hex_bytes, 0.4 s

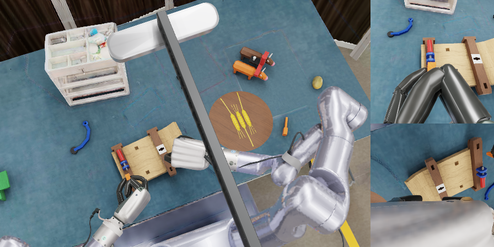R -19 1111 323, -26 95 16, -96 -25 -9, 33, tips -14 96 115, -32 119 142, -31 74 86, -43 74 67, -58 71 57. L -163 1123 258, -27 61 74, 93 -4 38, 11, tips 17 98 110, 43 105 137, 34 77 77, 47 83 63, 62 81 51. Camera 1262, 0 94 35, 100 0 0

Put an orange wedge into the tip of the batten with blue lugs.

800800800800800800AB180080080080080080080080080080080080080080080077D7FE84F814810820FFF800800800800800800800800800800800800800800800
